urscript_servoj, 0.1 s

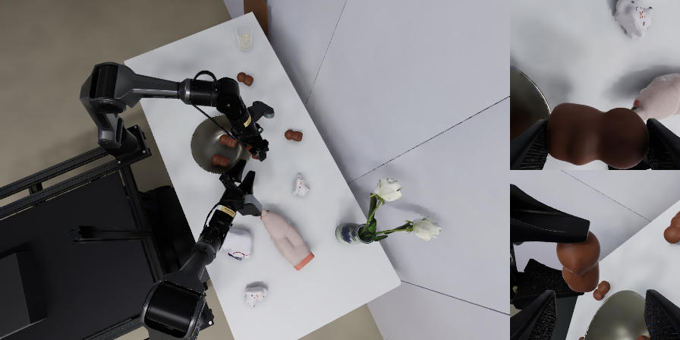R joints 46 107 -37 8 -59 55, 335 17 181, 75 65 -13, 23 -43 -87, 61. L joints -24 109 -93 -22 61 -33, 381 56 200, 11 -42 -90, 24 -87 43, 64. Camera 279 -163 953, 10 21 -97, 91 -41 0
servoj([0.8057, 1.8709, -0.6464, 0.1328, -1.0264, 0.9650]) # right
rq_move(100) # right
servoj([-0.4272, 1.9086, -1.6271, -0.3867, 1.0620, -0.5705]) # left
rq_move(90) # left

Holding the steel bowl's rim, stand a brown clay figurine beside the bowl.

servoj([0.8079, 1.8681, -0.6626, 0.1225, -1.0356, 0.9712]) # right
rq_move(98) # right
servoj([-0.4180, 1.9204, -1.6283, -0.4000, 1.0453, -0.5578]) # left
rq_move(193) # left
